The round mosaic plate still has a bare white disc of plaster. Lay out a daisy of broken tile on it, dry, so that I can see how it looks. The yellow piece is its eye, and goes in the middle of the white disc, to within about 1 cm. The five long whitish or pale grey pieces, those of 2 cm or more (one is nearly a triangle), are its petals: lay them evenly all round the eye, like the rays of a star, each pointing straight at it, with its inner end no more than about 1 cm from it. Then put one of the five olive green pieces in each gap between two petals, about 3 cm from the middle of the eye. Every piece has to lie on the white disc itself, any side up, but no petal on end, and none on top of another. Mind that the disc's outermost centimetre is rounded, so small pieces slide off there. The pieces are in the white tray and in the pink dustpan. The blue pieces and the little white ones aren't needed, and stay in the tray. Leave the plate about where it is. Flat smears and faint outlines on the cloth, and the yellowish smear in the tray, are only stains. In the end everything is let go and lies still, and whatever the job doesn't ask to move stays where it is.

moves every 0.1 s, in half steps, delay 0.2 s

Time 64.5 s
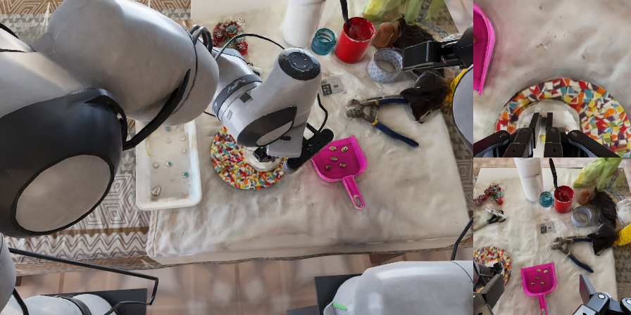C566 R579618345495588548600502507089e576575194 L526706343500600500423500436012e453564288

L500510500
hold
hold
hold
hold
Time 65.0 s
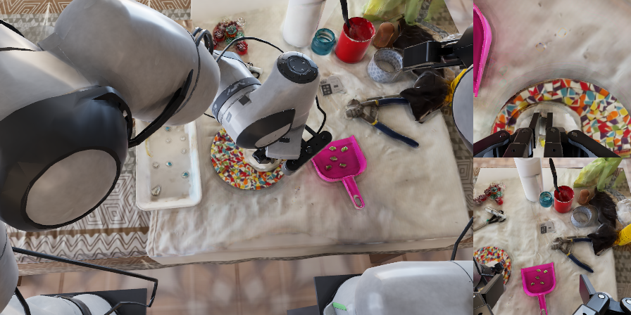C566 R579618345495588548600502507089e576575194 L526708343500600500423500436012e453565289

L500500500500500500514
L500500500500500500509
L500500500500500500509
hold
hold
hold
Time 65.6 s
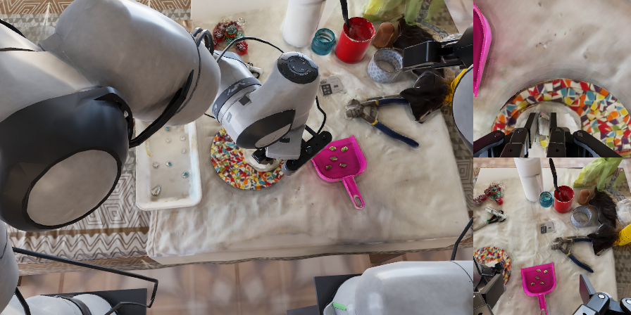C566 R579618345495588548600502507089e576575194 L526708343500600500423500436021e453565289

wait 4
L493486493498502502500
L485474486498502504500
L485466486
L485458486
L474448481498490504500
L462442478496478504500
L437448467496462502500
L414458459496452502500
L394470453496446502500
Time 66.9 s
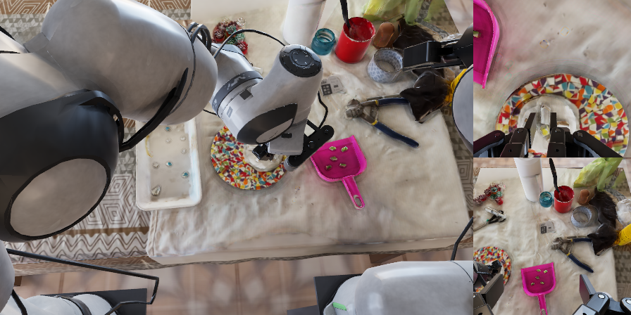C566 R579618345495588548600502507089e576575194 L525703344499600501427500432021e452563286

L386478450498442500500
L386482452498442498500
L388484452500442498500
L390486453500442498500
L392486453500442498500
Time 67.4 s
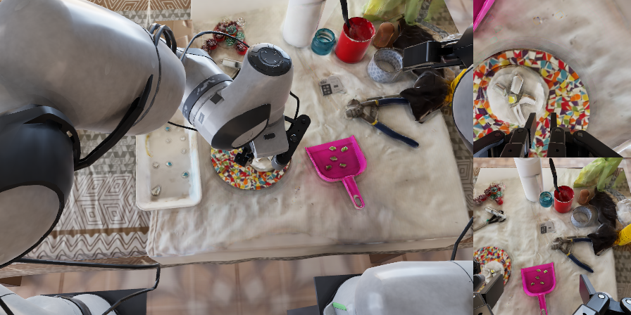C566 R579618345495588548600502507089e576575194 L510700340498600500453499412021e446557279

L394484453500440496500
L394484455500440496500
L394484455502440496500
L394484455502442498500
L394486455502442498500
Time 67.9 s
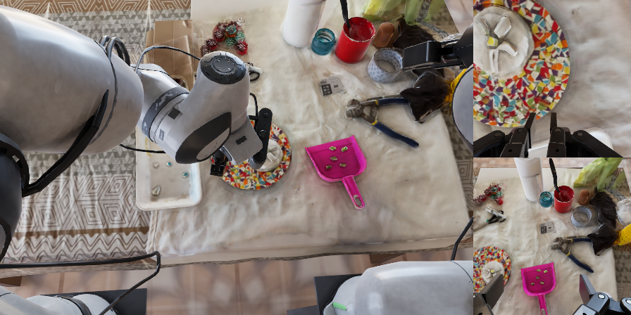C566 R579618345495588548600502507089e576575194 L492700335498600499487499401021e440552271

L396486455502442498500
L398486455502440496500
L398486457502440496500
L398488457502440496500
L398490457502442496500
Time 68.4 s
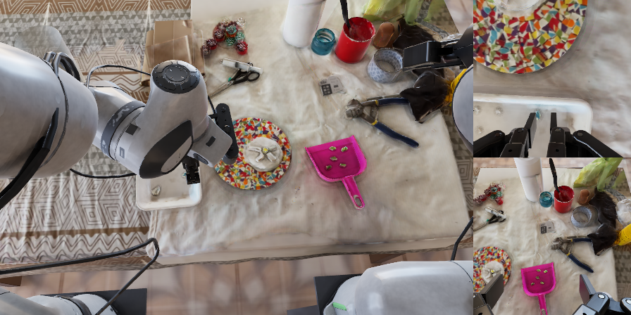C566 R579618345495588548600502507089e576575194 L475700331498600499523499403021e434549263

L410510461502442496500
L425526464502446496500
L447528470502458498500
L464534474502468498500
L478536482500474498500
